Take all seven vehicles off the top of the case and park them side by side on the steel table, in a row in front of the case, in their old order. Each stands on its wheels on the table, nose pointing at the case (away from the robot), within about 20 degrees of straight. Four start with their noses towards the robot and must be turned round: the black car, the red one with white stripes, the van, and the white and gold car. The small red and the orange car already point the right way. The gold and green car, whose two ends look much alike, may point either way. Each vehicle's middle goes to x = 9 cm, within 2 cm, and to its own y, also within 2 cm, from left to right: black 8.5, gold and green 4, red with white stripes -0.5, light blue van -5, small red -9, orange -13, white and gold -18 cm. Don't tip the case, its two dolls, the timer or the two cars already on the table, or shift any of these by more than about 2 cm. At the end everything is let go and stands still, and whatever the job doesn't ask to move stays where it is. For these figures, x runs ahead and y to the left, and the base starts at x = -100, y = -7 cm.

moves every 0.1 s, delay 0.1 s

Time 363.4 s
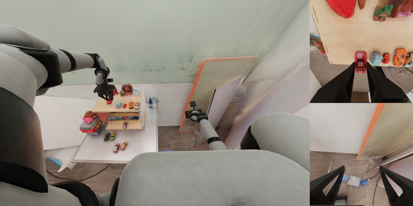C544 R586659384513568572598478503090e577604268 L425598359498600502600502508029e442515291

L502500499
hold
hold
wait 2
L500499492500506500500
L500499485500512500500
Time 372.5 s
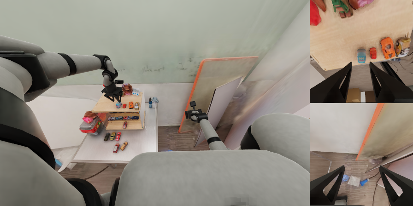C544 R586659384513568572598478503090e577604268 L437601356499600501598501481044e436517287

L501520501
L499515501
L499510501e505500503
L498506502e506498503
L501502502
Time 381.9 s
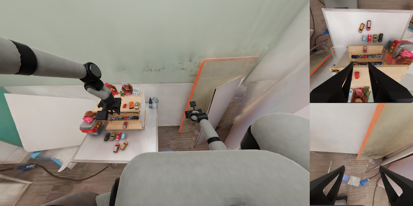C544 R586659384513568572598478503090e577604268 L444600335500600502400500498038e436501271

L514497551497502501500
L511502537497502500500
L509504525
L506504509
L501502502
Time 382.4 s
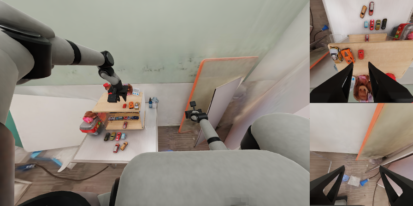C544 R587659384513568572598478503090e577604268 L447597356499600501400499500038e446508288

L502500498
L501499498
L501499498
L501499498
L501499499
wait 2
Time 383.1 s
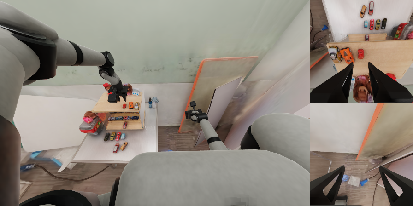C544 R586659384513568572598478503090e577604268 L447598356499600500400499500038e446509289

hold
L500508499500499500500
L499516497500498500500
L499523498
L497524497
L496520499
L496516500
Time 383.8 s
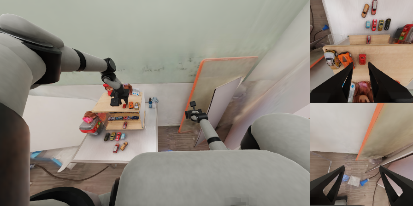C544 R586659384513568572598478503090e577604268 L448605355501600500400501498038e445512290

L497511501
L498507501
L498502502
L497500502
L497500502501499501495
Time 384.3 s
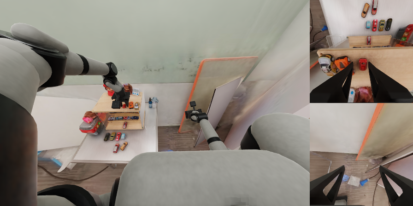C544 R586659384513568572598478503090e577604268 L448609355501600499400501499038e445514291

L496500502501499501495
L496500501501500501490
L496500500500500501490
L497500500500500501490
L498500500500499500490
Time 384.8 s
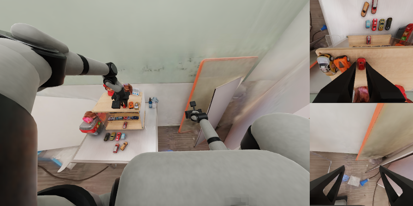C544 R586659384513568572598478503090e577604268 L448609356500600500400500499023e445514291

L499500499500500500490
L499500499500500500490
L500500500500500500495
L500499500500500500495
L500493500500500500495
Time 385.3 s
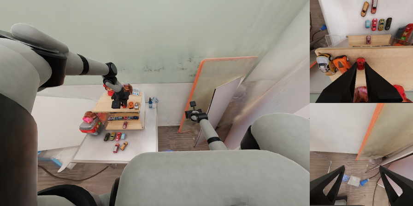C544 R586659384513568572598478503090e577604268 L448609356500600500400500498020e445513291

L500486500500500500505
L500473500
L500462500
L500472501
L500487501
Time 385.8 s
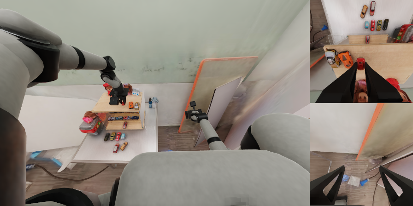C544 R586659384513568572598478503090e577604268 L447601356499600500400499498020e446510290

L502497499
L502498499
L502497499
L502497499
L501498499
L501498500
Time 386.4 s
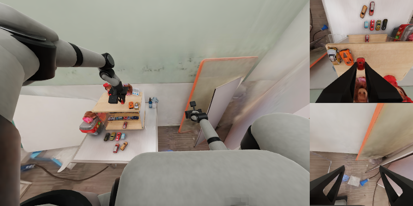C544 R586659384513568572598478503090e577604268 L447599355500600500400500498020e445508288

L501498500
L501498500
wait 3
L500499492
L500499484
L497500471
L495500462
L495505449
L494509444
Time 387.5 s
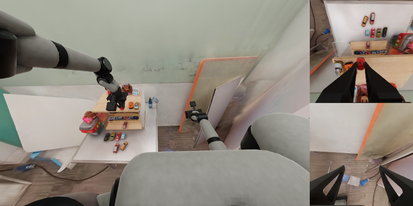C544 R586659384513568572598478503090e577604268 L449601341500600499400500500020e440504280

L495527450
L495541461
L496556478
L498564486
L499567500
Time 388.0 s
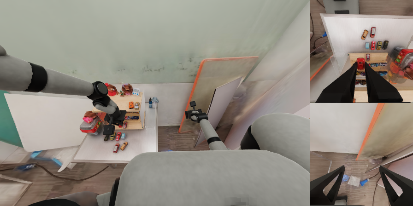C544 R586659384513568572598478503090e577604268 L448619322500600501400500498020e433505272

L503568504
L505567511e505552533
L508565517e511555532
L507560515
L506557509
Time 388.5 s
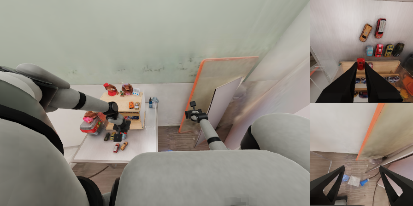C544 R586659384513568572598478503090e577604268 L447651328499600501400499497020e434527286

L506541505
L505528503
L503519501
L501515504
L502513503
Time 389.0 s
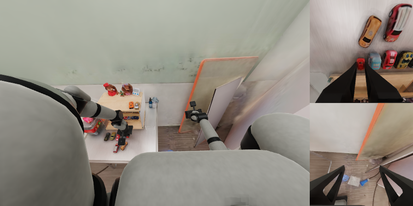C544 R586659384513568572598478503090e577604268 L447668329499600499400499498020e439542292

L503513501
L503507502
L503502502
L503500503
L503500504
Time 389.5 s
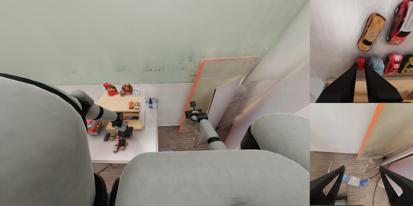C544 R586659384513568572598478503090e577604268 L447671329499600499400499498020e440546293

L503500504
L502500502
hold
hold
hold
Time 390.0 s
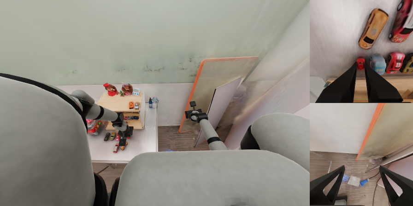C544 R586659384513568572598478503090e577604268 L447671330500600500400500498020e441546293

L500500499500499500514
L500499499500499500511
L500499499500500500507
L499498501
L499498501
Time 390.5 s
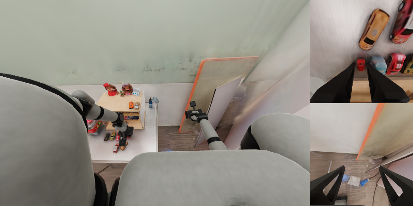C544 R586659384513568572598478503090e577604268 L448672329500600500400500498031e440546293

L499498501
L497497500
L495497500
L494491500
L493485500
L493475500
L494468500
L496458494499498501518
L494451490500497502518
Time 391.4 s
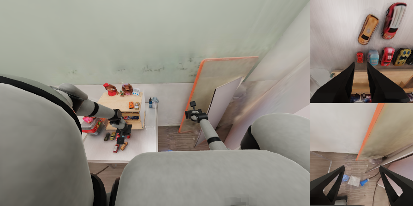C544 R586659384513568572598478503090e577604268 L447662329501600501400501498034e437537290

L496441485500496501511
L495435483500495501500
L498431487500494501500
L501430492501494501500
L506430499501494501500
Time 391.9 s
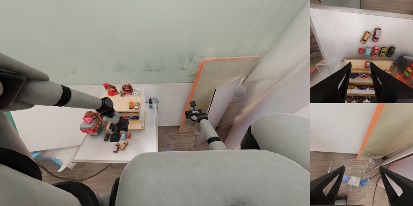C544 R586659384513568572598478503090e577604268 L448633322501600500400501491048e432515278

L509431502500494501500
L512437517501494501500
L516441530501494500500
L516458548501494501500
L515473558500495501500
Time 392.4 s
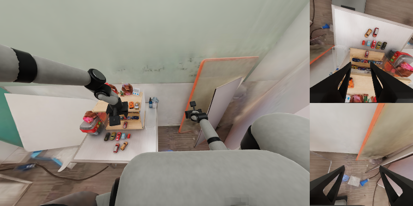C544 R586659384513568572598478503090e577604268 L454603330501600501402501478048e434501269

L515489558499496501500
L513498552498497500500
L510502537
L508503524498499500500
L505503508
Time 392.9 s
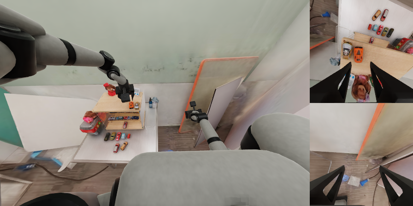C544 R586659384513568572598478503090e577604268 L457597356500600502404500471048e443506285

L502502502
hold
hold
hold
hold
hold
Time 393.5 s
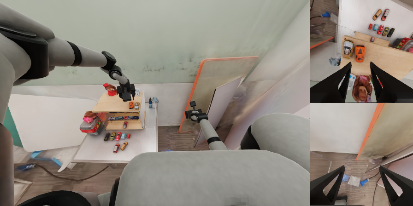C544 R586659384513568572598478503090e577604268 L458598358500600501404500470048e445508288

hold
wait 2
L501507500500503500500
L501516500500506500500
L501522499500505500500
L500522499
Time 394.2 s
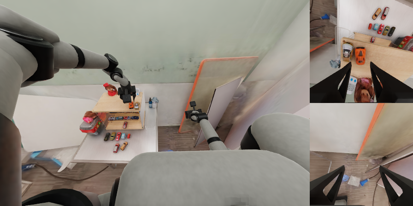C544 R586659384513568572598478503090e577604268 L458602357499600500403499476048e445509289

L500517501
L500514501
L500509502
L499505502
L499502502
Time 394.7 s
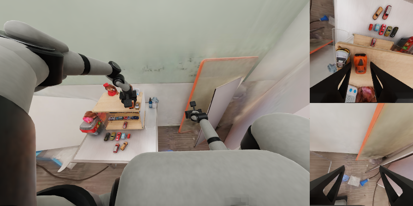C544 R586659384513568572598478503090e577604268 L459609357499600499403499477048e445513291

L498500502
L499500502501499500495
L499500503501499500495
L499499502501500499490
L498499502501500500490
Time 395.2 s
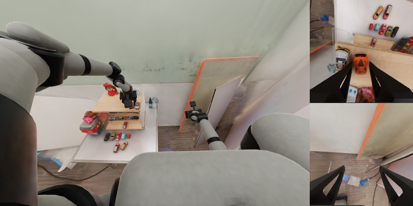C544 R586659384513568572598478503090e577604268 L459609357499600500403499477042e445514291

L498499501500499500490
L499499501500499500490
L499499501500500500490
L500499500500500500490
L500500499500500500495
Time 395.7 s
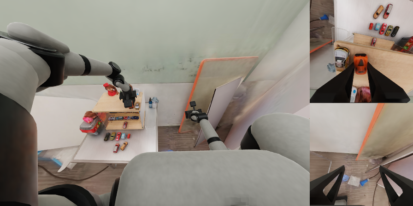C544 R586659384513568572598478503090e577604268 L458609358500600500403500476031e445514291

L500499500500500500495
L500491501500500500495
L500485500500500500505
L499473499
L499464500
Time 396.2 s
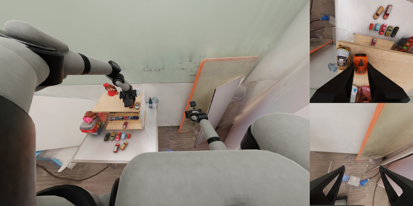C544 R586659384513568572598478503090e577604268 L459607358500600500403500476031e445513291

L498474500
L498489500
L499499498
L499500497
L499500497
L499499498
L499499498
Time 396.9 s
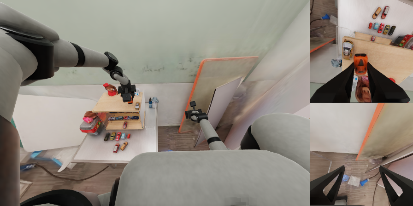C544 R586659384513568572598478503090e577604268 L459599358500600501403500476031e445508289

hold
hold
hold
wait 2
L500500491
L500500483500501500500
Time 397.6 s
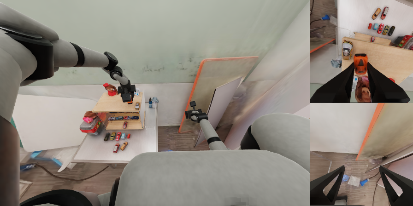C544 R586659384513568572598478503090e577604268 L459599357500600500403500477031e445508288

L497500470501502500500
L497496464
L497501451502503500500
L496506445502504500500
L497523450502505499500
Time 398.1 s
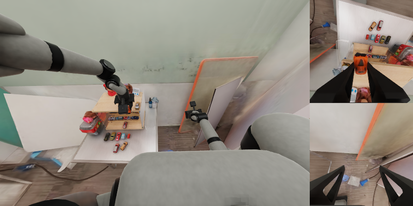C544 R586659384513568572598478503090e577604268 L460602336499600498402499482031e438503277

L496537460502504499500
L497552478501504499500
L500562487500505499500
L501567502501505500500
L504567505500505499500
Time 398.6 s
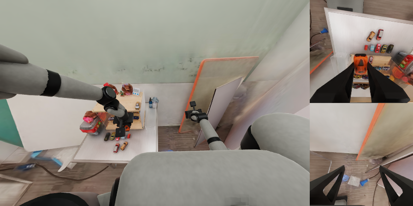C544 R588658382513568572598478502090e578603266 L459624321499600500400499490031e434508274

L505566512499505499500
L508565518500505499500
L510559520501504498500
L510555514500504498500
L506541507
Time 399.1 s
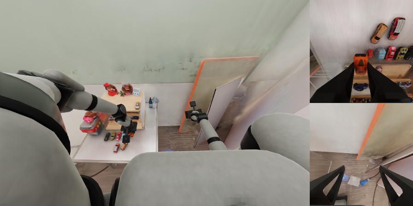C544 R588658382514568572598478502090e578603266 L458656327498600500400498497031e439531290

L506528503
L505518502
L503514506
L502512505
L503512504
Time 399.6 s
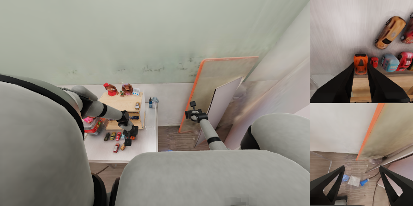C544 R588658382513568572598478502090e578603266 L458668327498600499400498498031e443542293

L504506504
L505501506
L504499505
L504499505
L503499505
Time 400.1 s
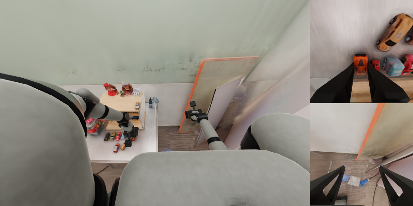C544 R588658382513568572598478502090e578603266 L458671327499600498400498498031e444545293

L504499505
L503499503
L502499502
hold
hold
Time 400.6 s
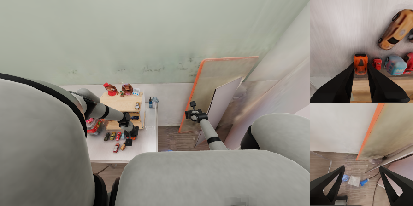C544 R588658382513568572598478502090e578603266 L459671329499600500400499499031e444545294

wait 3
L500499500500500500514
L500499500500500500511
L500499500500500500507
hold
hold
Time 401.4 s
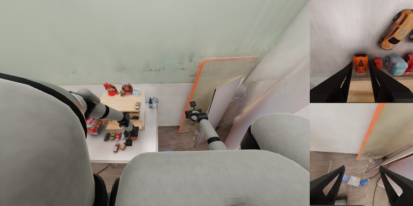C544 R588658382513568572598478502090e578603266 L459671329500600500400500499042e444545294

hold
L497498500
L495497500
L493491500
L492486499
L491475500
L492468498
L494457493500487501521
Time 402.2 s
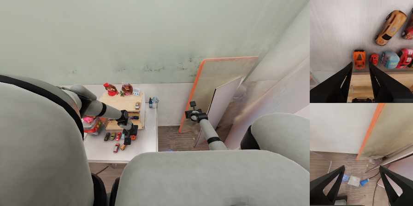C544 R588658382513568572598478502090e578603266 L458665329501600500400501499042e441539292

L493449489500475502521
L490445485500462502513
L487445485500455502500
L488445485499452501500
L488446488499452501500
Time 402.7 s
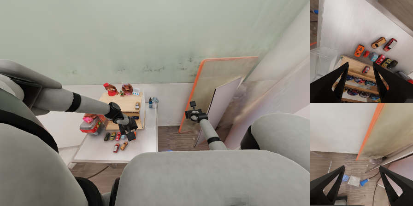C544 R586659384513568572598478503090e577604268 L458642325501600501416501446062e430521280

L488447493499452501500
L489447495500452501500
L490449500500452501500
L492451502500453500500e500478477
L493457508499453500500e503484490
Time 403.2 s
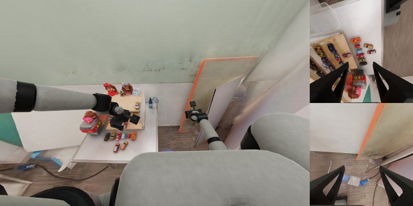C544 R586659384513568572598478503090e577604268 L453617322499600501487501401062e425508263

L494460514500453500500
L495468526501454499500
L494478529499454499500
L494489540498454500500
L497494547498454499500
